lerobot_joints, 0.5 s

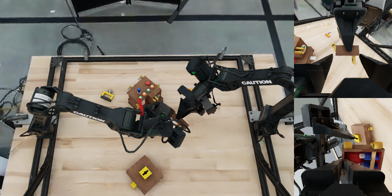R joints -26 88 46 -2 -65 -114, -1 -91 186, -69 66 -30, 0 -41 -91, 4. L joints -10 114 88 -19 -27 -47, -18 -75 167, 34 -69 -64, -71 -63 30, 71. Camera -309 19 1022, 42 1 -91, -1 -100 -1
{"right_j1.pos": -25.8, "right_j2.pos": 87.8, "right_j3.pos": 45.5, "right_j4.pos": -2.3, "right_j5.pos": -64.9, "right_j6.pos": -113.9, "right_grip.pos": 5, "left_j1.pos": -9.6, "left_j2.pos": 113.8, "left_j3.pos": 87.7, "left_j4.pos": -19.3, "left_j5.pos": -27.5, "left_j6.pos": -47.2, "left_grip.pos": 89}

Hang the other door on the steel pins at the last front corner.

{"right_j1.pos": -25.8, "right_j2.pos": 87.8, "right_j3.pos": 45.5, "right_j4.pos": -2.3, "right_j5.pos": -64.9, "right_j6.pos": -113.9, "right_grip.pos": 0, "left_j1.pos": -9.1, "left_j2.pos": 115.2, "left_j3.pos": 88.8, "left_j4.pos": -18.5, "left_j5.pos": -27.0, "left_j6.pos": -46.4, "left_grip.pos": 88}
